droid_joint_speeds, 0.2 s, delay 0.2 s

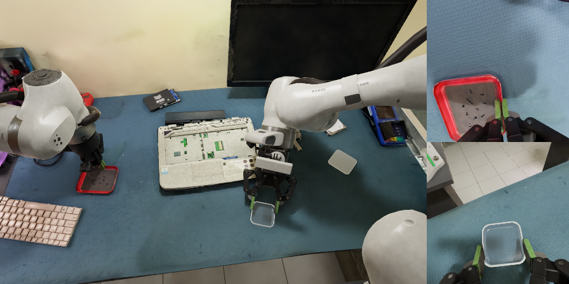R joints 121 -60 -118 -134 -30 109 -125, 273 -171 19, -73 24 -64, 31 95 0, 59. L joints 21 18 -21 -144 21 160 -99, 456 282 16, 0 0 -100, 99 -14 0, 4. Camera 6 -6 723, 58 -6 -81, -11 -99 0

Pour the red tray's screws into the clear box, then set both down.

[-0.23, -0.05, 0.28, 0.00, 0.22, -0.14, 0.13, 0.79, 0.17, -0.46, -0.36, -0.09, -0.57, -0.30, 0.45, 1.00]
